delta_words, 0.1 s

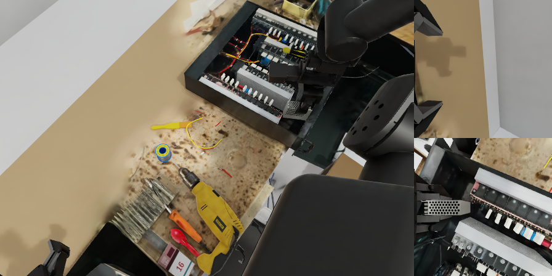R 289 733 452, 1 100 -1, 14 1 99, 26. L -365 620 10, -61 57 55, 66 -2 75, 107. Camera 819, 0 91 43, 100 0 0

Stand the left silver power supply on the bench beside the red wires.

R left 2 up 28 away 2 tipaway 0 close 26
